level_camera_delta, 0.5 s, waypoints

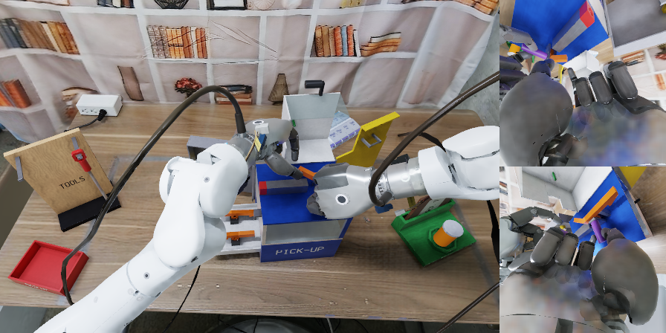R 155 548 365, -6 69 72, 100 1 8, 13, tips -50 -146 234, -49 -167 234, -21 -135 138, -1 -137 134, 13 -143 127. L 91 501 404, 41 91 3, -9 0 100, 29, tips -64 146 218, -64 185 218, -33 154 123, -15 157 118, 1 164 112. Camera 789, 0 78 63, 100 0 0

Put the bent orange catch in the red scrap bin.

R502499474499499500487t500500500i500500500 L500500500500500500502t500501500i500499500
